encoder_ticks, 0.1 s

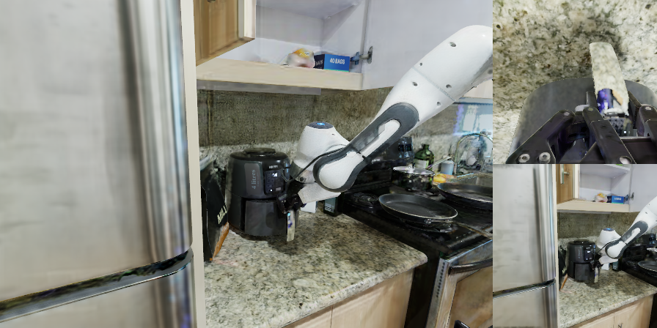R joints -14 8 33 -130 -24 156 33, 585 193 137, 35 2 -94, -5 100 0, 32. Camera -61 617 487, 91 -36 -22, -37 -93 0
1886,2140,2420,572,1775,3826,2422,32

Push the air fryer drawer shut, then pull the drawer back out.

1887,2164,2421,614,1777,3799,2409,0
